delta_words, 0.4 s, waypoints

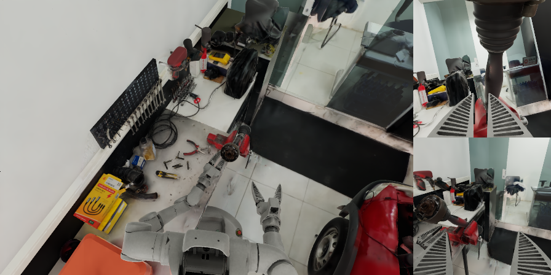R 314 1173 422, 10 35 93, 99 -1 -10, 119. L 133 1351 686, 54 -5 84, 83 21 -52, 23. Camera 1562, 2 86 50, 100 -2 0

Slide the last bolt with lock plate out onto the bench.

R close 1 L right 29 up 67 near 116 tipaway 2 ccw 17 tipright 23 open 2
